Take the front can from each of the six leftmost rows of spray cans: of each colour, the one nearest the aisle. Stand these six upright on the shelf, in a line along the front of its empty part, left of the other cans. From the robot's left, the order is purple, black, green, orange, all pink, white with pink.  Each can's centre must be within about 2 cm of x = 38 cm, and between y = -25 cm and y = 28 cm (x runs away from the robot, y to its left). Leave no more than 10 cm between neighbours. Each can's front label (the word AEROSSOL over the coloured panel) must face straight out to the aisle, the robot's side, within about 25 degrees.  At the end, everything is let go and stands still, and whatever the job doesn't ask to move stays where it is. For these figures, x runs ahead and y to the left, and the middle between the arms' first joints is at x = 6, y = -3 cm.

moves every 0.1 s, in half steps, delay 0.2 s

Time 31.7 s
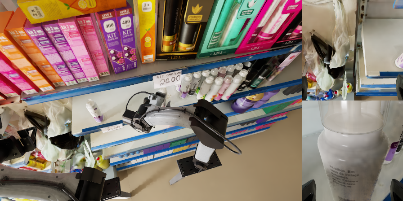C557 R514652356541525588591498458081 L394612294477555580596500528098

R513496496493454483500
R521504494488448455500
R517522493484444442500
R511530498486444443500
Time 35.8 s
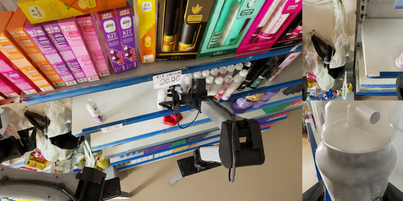C557 R510652356405526517518500598044 L394612294477555580596500528098

R500502498498500500460
R500502498498500500460
R500496498
R500490498
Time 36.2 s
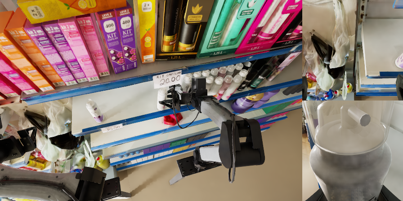C557 R510652356405526517518501598044 L394612294477555580596500528098

R500484500
R500476500
R500478502
R500478502506500501490
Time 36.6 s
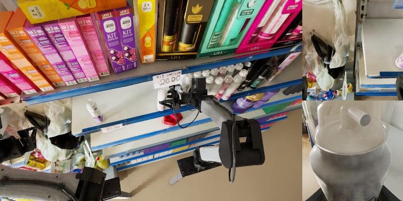C557 R510652356405527516518504598044 L394612294477555580596500528098

R500478502506500501490
R500478502506500501490
R500478502508500501490
R500478502508500501490
R500482502506500501490
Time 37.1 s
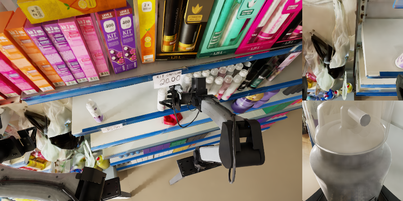C557 R510652356405528517519504598044 L394612294477556580596500528098

R500490502
hold
hold
hold
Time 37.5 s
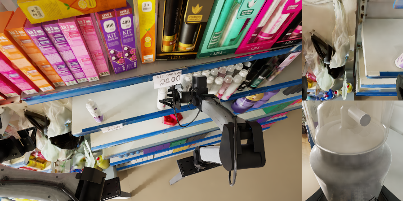C557 R510649356405527518519502598044 L394612294477556580596500528098

R494500487500504500490
R490500474500510500490
R481506460496518501490
R470526452486524500490
R463536467480530498490
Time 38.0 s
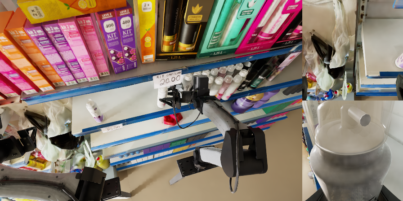C557 R509645355406524522522494597044 L394612294477556580596500528098

R462540485478536498490
R463540504478542496490
R465542512478544496490
R470538519483546495490
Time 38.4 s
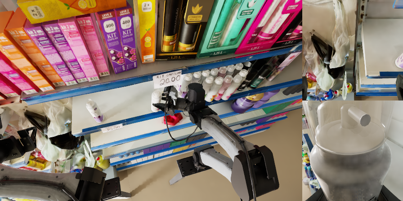C557 R501644348407522530529494596044 L394612294477556580596500528098

R476538522487546496490
R478536522489548496490
R478538522491548494490
R478542521491548494490
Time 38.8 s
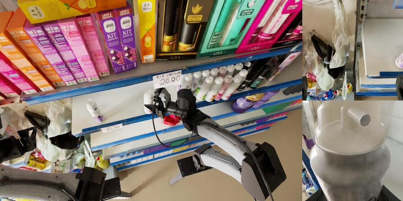C557 R493645347412523542542499591044 L394612294477556580596500528098

R482542523491548492490
R484536524493550493490
R481526525497552495490
R475510524500554498490
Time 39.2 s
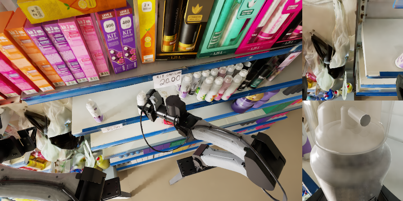C557 R486648346419526553555501583044 L394612294477556580596500528098

R473496526502556500490
R467492525504562501490
R466492522506566501490
R464492518506570501490
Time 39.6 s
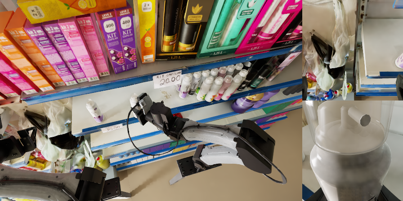C557 R478651346431530566569500572044 L394612294477556580596500528098

R469494517506572501490
R469492513506574503490
R470492509508574503490
R467488504509572508490
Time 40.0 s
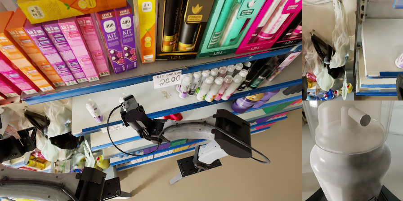C557 R467650346451531581585498552044 L394612294477556580596500528098

R465486500512568510490
R482482501514554515490
R484484501517546519490
R486488500516542515490
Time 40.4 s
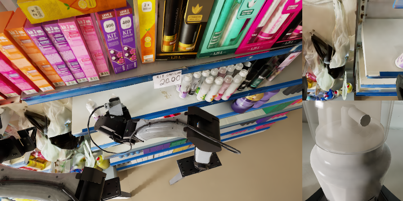C557 R458651345478534591596492527044 L394612294477556580596500528098

R478494496516538513490
R483498495516528515490
R485496495517524517490
R489494496517520509490
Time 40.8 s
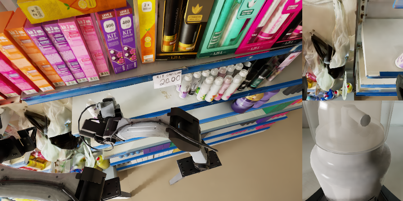C557 R455651345493534594599493510044 L394612294477556580596500528098

R488494498517516507490
R494504497517510507490
R500510498518508503490
R502514498517506497490
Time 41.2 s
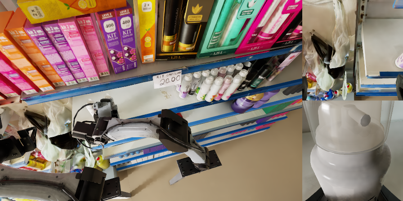C557 R452650344499534594600498502044 L394612294477556580596500528098

R504520499517504493490
R504518499516504491490
R511518498515504484490
R513518496515504482490
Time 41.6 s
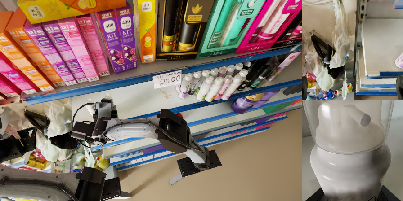C557 R451651345498533594600505500044 L394612294477556580596500528098

R511516498515504484490
R511514498515504486490
R511514498515504486490
R511512498515504486490
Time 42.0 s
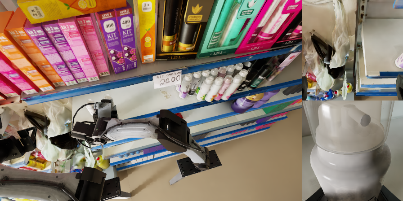C557 R451651345499533594600504500044 L394612294477556580596500528098

R511506498512502490490
R508506501507502493490
R504504501
R500504502
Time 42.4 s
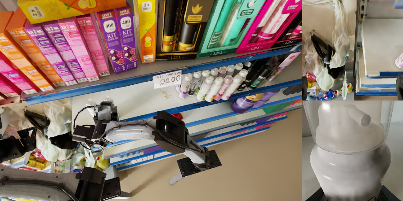C557 R452652344501527596600499499044 L394612294477556580596500528098

R500504500
R500504500
R500504500
R500504500
R500504500
R498504500
R498504500
R498504500
R498504500
R498504500
R498504500
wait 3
R498502500498500500520
R498502500498500500520
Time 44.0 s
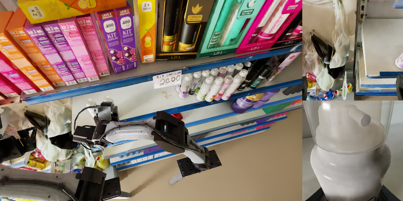C557 R453652344502525597600499498044 L394612294477556580596500528098

R498502500498498502517
R498488502501500506500
R502482502
R504482501
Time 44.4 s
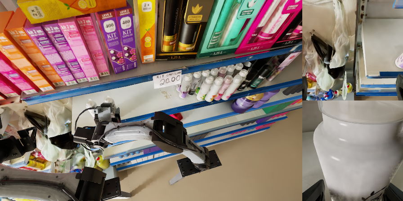C557 R452655344502527596600497499062 L394612294477556580596500528098

R504482487502496502500
R503482470502492502500
R506482442502484502500
R506482420502480502500
R536482433504482503500
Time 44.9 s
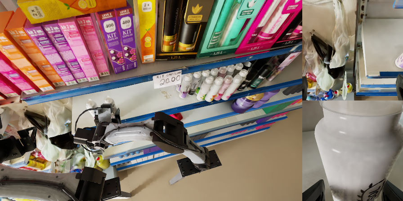C557 R452655342500527596600497501062 L394612294477556580596500528098

R565484457503488505500
R575482479504494503500
R577480499504500501500
R579486510504504503500
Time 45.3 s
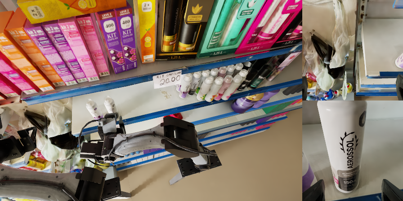C557 R458655331490527596599497511062 L394612294477556580596500528098

R586490517504506501500
R560488515504506503500
R561486523505508505500
R570490529505510505500
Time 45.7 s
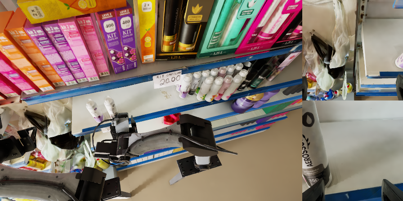C557 R471654332491527596599496510062 L394612294477556580596500528098

R587492534504512501500
R565488524504510501500
R563490523506510501500
R572494527506512501500
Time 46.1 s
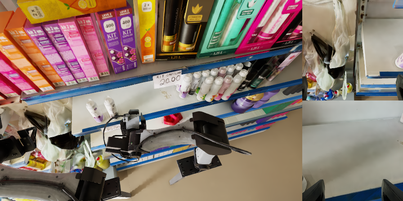C557 R481653336495527596600498506062 L394612294477556580596500528098

R587494534504514499500
R563490525504510499500
R561492523504510499500
R571498525505512497500
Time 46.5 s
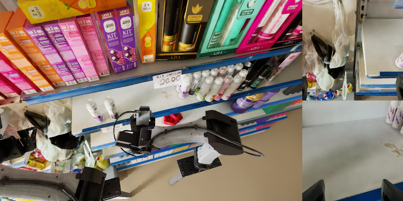C557 R492653340501527596600499500062 L394612294477556580596500528098

R588498530505516497500
R563494521505512497500
R563496521503512496500
R571498523503514496500
